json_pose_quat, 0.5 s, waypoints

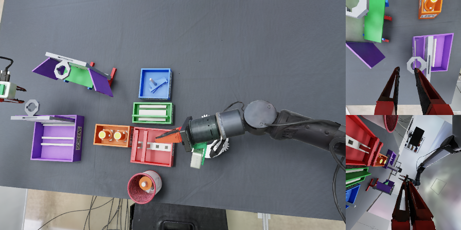R 305 -89 209, -21 97 -13, -41 4 91, 0. L 432 364 199, 0 -17 -99, -99 11 -2, 28. Camera 297 -210 676, 13 19 -97, 1 -98 -19
{"right": {"position": [0.305, -0.089, 0.209], "rotation": [0.063, -0.226, 0.717, 0.656], "gripper": 0.000}, "left": {"position": [0.432, 0.364, 0.199], "rotation": [0.058, 0.662, -0.744, 0.064], "gripper": 0.028}}

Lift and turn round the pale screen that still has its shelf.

{"left": {"position": [0.553, 0.254, 0.235], "rotation": [-0.013, 0.591, -0.806, 0.020], "gripper": 0.030}}
